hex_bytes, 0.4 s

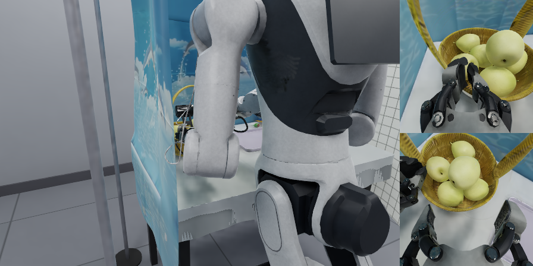R 57 368 1092, -62 54 57, 60 -14 79, 112. L -70 399 1064, -31 16 94, 95 1 31, 0. Camera 507, 0 35 94, 100 0 0

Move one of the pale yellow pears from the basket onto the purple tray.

8A67B0A5574B76981E1C47FD7FE7FC800800800FFF
